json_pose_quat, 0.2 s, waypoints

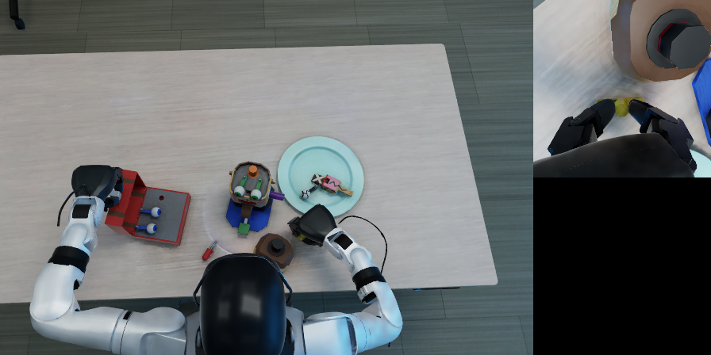R 240 -136 24, -5 17 -98, 56 82 12, 14, tips -8 72 128, -8 92 127, -47 40 57. L 315 312 173, 2 1 -100, 98 -20 2, 14, tips 2 73 121, 1 93 126, 45 46 56. Camera 28 -32 1064, 34 -1 -94, -1 -100 1
{"right": {"position": [0.240, -0.136, 0.024], "rotation": [0.048, -0.292, -0.952, -0.076], "gripper": 0.014, "thumb": [-0.008, 0.072, 0.128], "index": [-0.008, 0.092, 0.127], "middle": [-0.047, 0.040, 0.057]}, "left": {"position": [0.315, 0.312, 0.173], "rotation": [0.001, 0.774, 0.633, 0.012], "gripper": 0.014, "thumb": [0.002, 0.073, 0.121], "index": [0.001, 0.093, 0.126], "middle": [0.045, 0.046, 0.056]}}

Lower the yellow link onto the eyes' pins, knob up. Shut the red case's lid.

{"right": {"gripper": 0.000}, "left": {"position": [0.310, 0.279, 0.173], "rotation": [0.011, 0.772, 0.635, 0.007], "gripper": 0.000, "thumb": [0.002, 0.072, 0.121], "index": [0.001, 0.094, 0.126]}}
